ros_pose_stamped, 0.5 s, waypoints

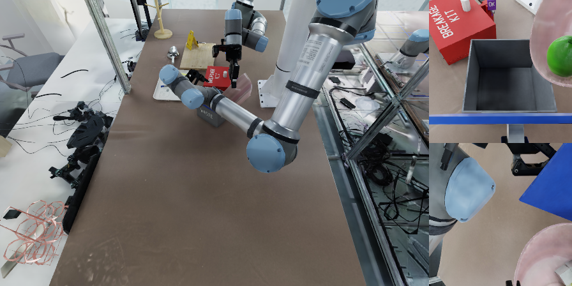R 315 287 308, -3 72 -69, 15 -68 -71, 5. L 484 289 193, -31 -39 -87, -79 61 1, 15. Camera 377 1125 1005, 2 -58 -81, -100 -3 0
right_pose: {position: {x: 0.3145, y: 0.2866, z: 0.3077}, orientation: {x: -0.917, y: -0.076, z: -0.014, w: 0.390}}
right_gripper: {position: 0.0053}
left_pose: {position: {x: 0.4839, y: 0.2891, z: 0.1929}, orientation: {x: 0.427, y: -0.867, z: 0.112, w: 0.232}}
left_gripper: {position: 0.0152}

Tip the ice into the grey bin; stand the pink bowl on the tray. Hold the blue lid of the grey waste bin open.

right_pose: {position: {x: 0.3337, y: 0.2788, z: 0.3113}, orientation: {x: -0.904, y: -0.035, z: 0.005, w: 0.426}}
right_gripper: {position: 0.0000}
left_gripper: {position: 0.0000}
